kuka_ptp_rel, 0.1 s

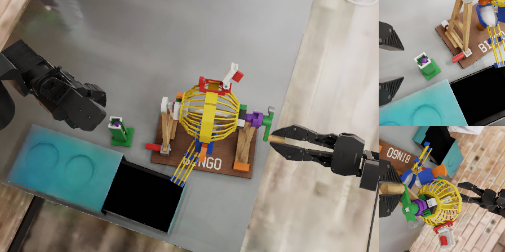R joints 11 -49 -3 -112 -19 -15 57, 417 -155 177, 33 90 -29, 85 -15 50, 17. L joints -116 61 -117 -97 9 -10 -70, 487 257 181, 17 -17 -97, -70 68 -24, 45. Camera 154 42 1013, 33 0 -94, -1 -100 0

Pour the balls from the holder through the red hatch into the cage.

R: GRIP(11.2)
L: PTP_REL {A1 3.57, A2 -0.74, A3 1.51, A4 5.01, A5 5.45, A6 -1.45, A7 -2.05}
L: GRIP(45.9)
